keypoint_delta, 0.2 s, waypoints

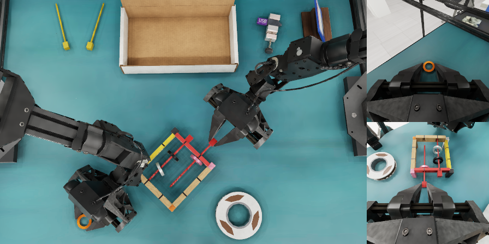R 70 722 116, -53 65 -54, -71 0 70, 11. L -216 753 -57, -60 50 -63, -73 0 69, 31. Camera 766, 0 98 21, 100 0 0

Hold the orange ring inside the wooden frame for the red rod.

R500500500492500508508500492 L500497500523501479478501521
